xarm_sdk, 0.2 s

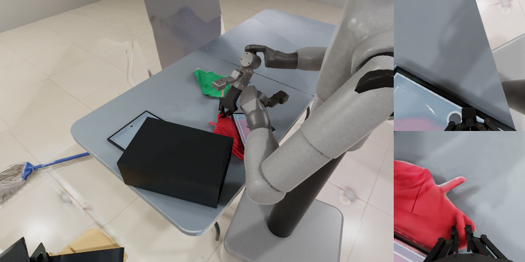R 381 -108 35, 23 49 -84, 90 -43 -1, 9. L 184 -116 22, -22 -49 -85, -91 41 -1, 0. Camera 129 663 770, 30 -63 -72, -90 -43 0
right.set_servo_cartesian([380.7, -108.0, 35.0, -179.6, -33.1, 64.4])
right.set_gripper_position(109)
left.set_servo_cartesian([184.3, -115.6, 22.5, -179.6, -32.2, -114.7])
left.set_gripper_position(0)

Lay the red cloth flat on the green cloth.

right.set_servo_cartesian([381.9, -105.2, 40.1, -179.7, -33.8, 64.7])
right.set_gripper_position(0)
left.set_servo_cartesian([182.7, -112.0, 17.7, -180.2, -31.7, -114.1])
